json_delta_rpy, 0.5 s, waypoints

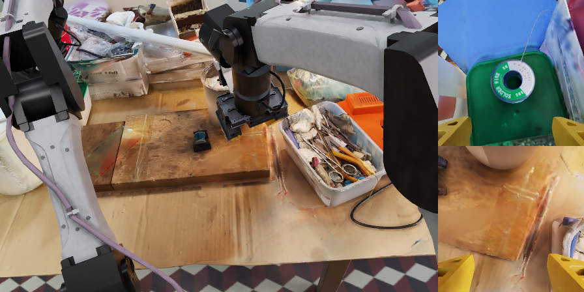R 339 91 114, 25 9 -96, 54 -84 6, 57. L 409 600 146, -12 63 -77, 99 9 -7, 62. Camera -83 -2 573, 61 24 -76, 22 -97 -12

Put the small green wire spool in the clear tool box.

{"right": {"position": {"x": 3.7, "y": 55.4, "z": 6.4}, "rotation": {"roll": 3.4, "pitch": -7.9, "yaw": -7.2}}, "left": {"position": {"x": -1.2, "y": -0.7, "z": 33.3}, "rotation": {"roll": 1.9, "pitch": -3.4, "yaw": 0.9}}}
